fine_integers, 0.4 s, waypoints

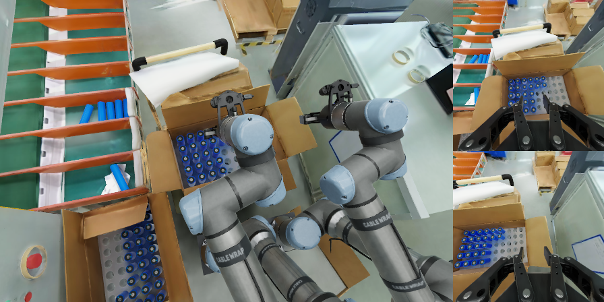R 382 -223 449, 48 -2 -88, -1 -100 2, 50. L 387 94 455, 47 0 -88, 2 -100 1, 50. Camera 96 220 1083, 32 -18 -93, -23 -97 11
38239,-22293,44857,30238,-44,7689,4998,38692,9434,45507,30447,358,7665,4975

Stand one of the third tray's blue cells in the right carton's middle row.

38259,-22294,44899,30239,-46,7702,4960,48520,25210,46402,31830,1772,7054,4960
